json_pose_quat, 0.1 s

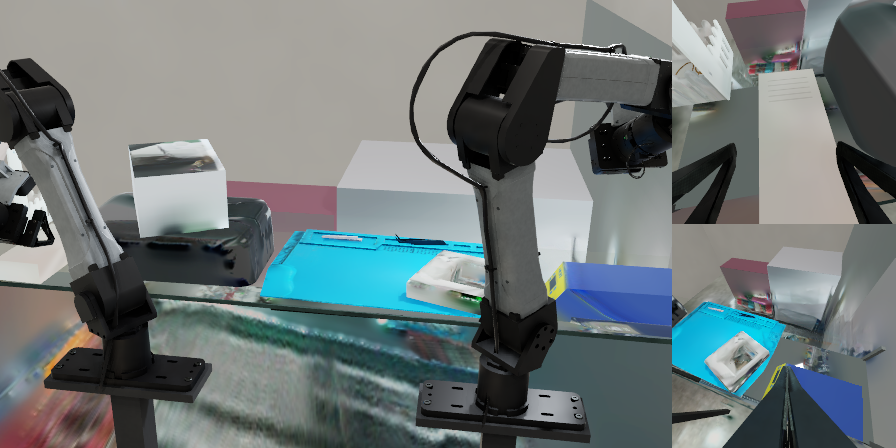R 302 -388 259, 81 28 -52, 32 -95 0, 0. L 325 590 65, 76 -11 -64, -14 -99 0, 97. Camera -841 -181 580, 92 16 -36, 17 -99 0
{"right": {"position": [0.302, -0.388, 0.259], "rotation": [0.081, -0.860, -0.142, -0.484], "gripper": 0.000}, "left": {"position": [0.325, 0.590, 0.065], "rotation": [0.031, 0.903, -0.065, 0.423], "gripper": 0.097}}

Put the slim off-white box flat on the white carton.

{"right": {"position": [0.302, -0.387, 0.259], "rotation": [0.084, -0.859, -0.141, -0.485]}, "left": {"gripper": 0.098}}
